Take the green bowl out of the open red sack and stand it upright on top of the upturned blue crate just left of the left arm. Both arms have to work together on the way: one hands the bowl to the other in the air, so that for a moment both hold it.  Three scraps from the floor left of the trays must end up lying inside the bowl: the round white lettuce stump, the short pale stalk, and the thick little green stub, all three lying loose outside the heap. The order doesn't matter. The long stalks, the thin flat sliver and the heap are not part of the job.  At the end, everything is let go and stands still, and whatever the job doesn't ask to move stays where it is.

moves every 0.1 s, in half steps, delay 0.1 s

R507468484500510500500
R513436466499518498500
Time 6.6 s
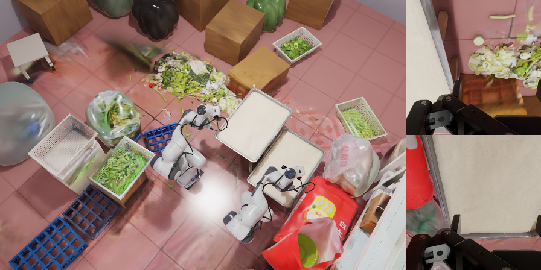C562 R664999470530588536421501562088e560999363 L528999584530587540422498563088e443999458

R524388441497532500500
R529350422496542498500
R531328409495548497500
R533322405492552496500
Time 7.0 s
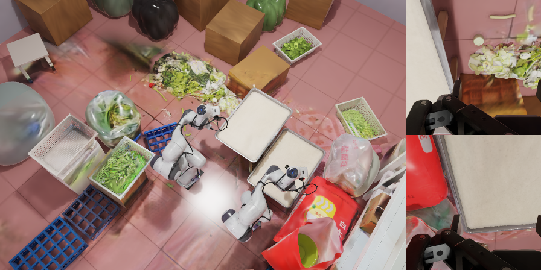C562 R668999463533589532430500572088e556999366 L528999584530587540422498563088e443999458

R536324405492552496500
R540328410490552498500
R545330413490552500500
R549330415488552502500
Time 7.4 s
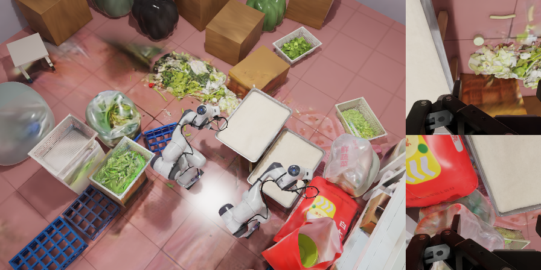C562 R671999448542588522450502586088e552999374 L528999584530587540422498563088e443999458

R549332412490554503500
R548334408490556503500
R544342393490560503492
R540350379491564505492
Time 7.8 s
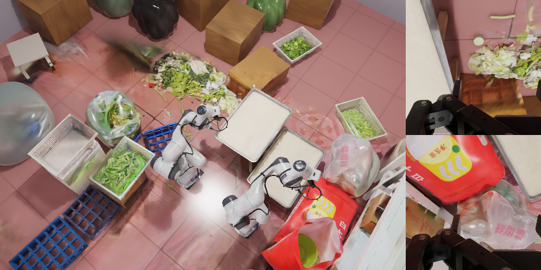C562 R676996434545589509473504596088e557999384 L528999584530587540422498563088e443999458

R531366362494566505482
R525380349494570505490
R518400334495570507477
R513416325497572505487
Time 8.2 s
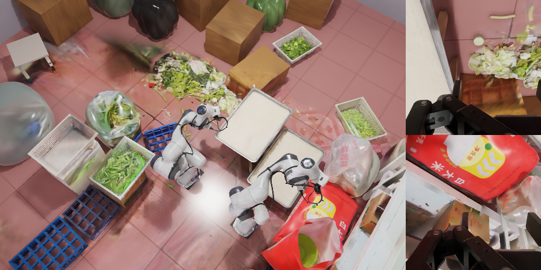C562 R679977414544590492505507600070e565995394 L528999584530587540422498563088e443999458

R510430321498572507474
R505440319498572507486
R503466318503572510477
R503488318509570514490
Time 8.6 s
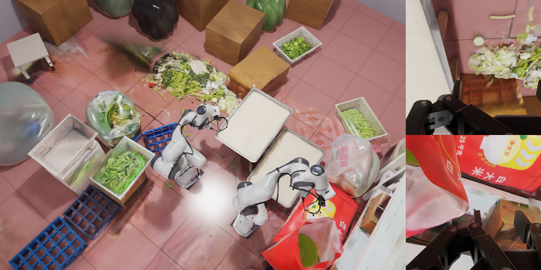C562 R680969386535591478538508592044e574991400 L528999584530587540422498563088e443999458

R502532330517564517488
R502566340524558519500
R499604368531548521500
R498630395538540521500
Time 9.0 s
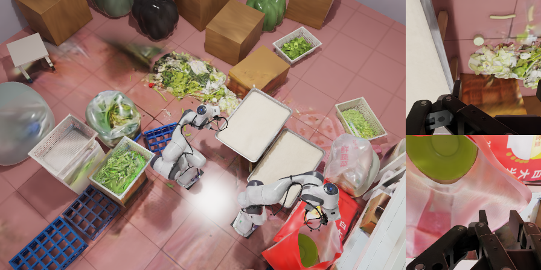C562 R680974359520595477564505577032e584988400 L528999584530587540422498563088e443999458

R498654434541528518500
R498672463540518516500
R498682491539508512500
R498690510539502509500
